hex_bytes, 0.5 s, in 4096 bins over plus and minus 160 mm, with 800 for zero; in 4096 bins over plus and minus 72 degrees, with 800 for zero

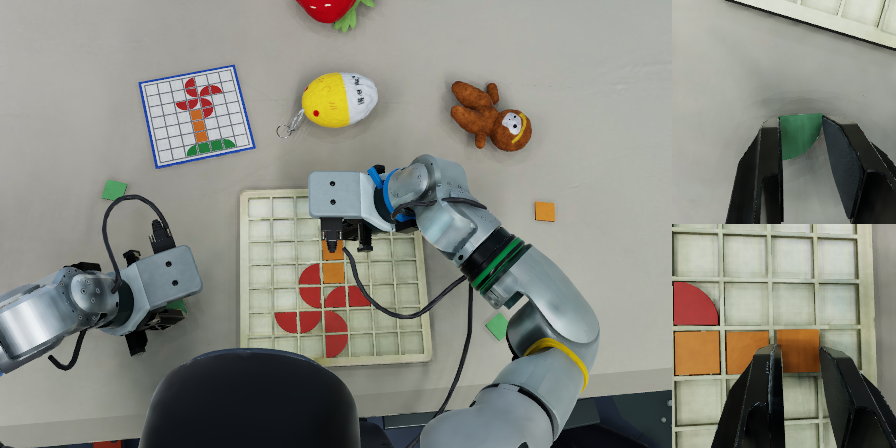R 61 828 316, -51 86 7, -5 -11 99, 24. L -119 816 210, 43 88 22, 37 5 -93, 23. Camera 850, 7 93 35, 100 -7 0

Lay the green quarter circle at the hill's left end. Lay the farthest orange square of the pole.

8048017FD800800800872800800800800800800C18
